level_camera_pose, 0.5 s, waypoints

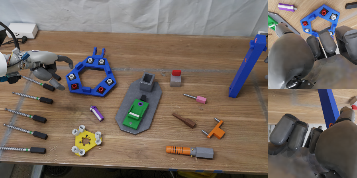R 487 639 582, -51 84 18, -31 2 -95, 65, tips -37 -130 237, -36 -209 239, -7 -141 131, 15 -145 126, 32 -144 124. L -246 664 562, 34 94 -5, 11 1 99, 88, tips -58 113 238, -59 213 238, -18 134 146, 1 139 144, 16 150 121. Camera 853, 0 79 61, 100 -1 0
R622660396449584518469502405065t500500500i500500500m500500500r500500500l500500500 L439666391534594495511501599088t500500500i500500500m500500500r500500500l500500500

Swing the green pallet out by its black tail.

R614661408451586513475500403066 L473685393516596477543515589090t500501500i500499500
